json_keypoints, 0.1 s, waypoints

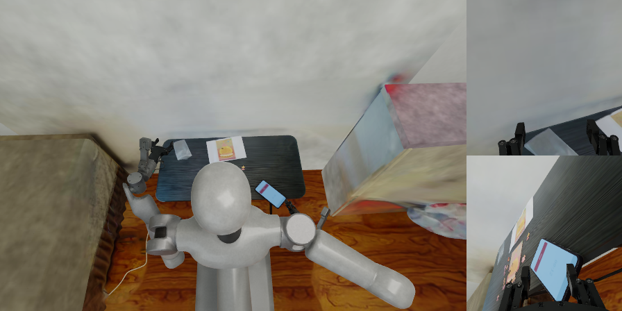R 195 -284 57, 90 41 -17, 8 -53 -84, 43. L 461 324 226, 93 -25 -26, -26 -97 3, 70. Camera -146 -24 1228, 47 1 -88, -1 -100 -2
{"right": {"points": [87.5, -332.5, 77.4, 192.6, -266.9, 83.4, 197.8, -300.3, 30.6]}, "left": {"points": [348.7, 354.2, 257.1, 449.1, 280.2, 227.3, 472.2, 367.5, 224.9]}}

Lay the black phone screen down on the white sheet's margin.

{"right": {"points": [88.0, -364.6, 48.1, 180.0, -284.3, 68.3, 186.2, -299.5, 10.2]}}
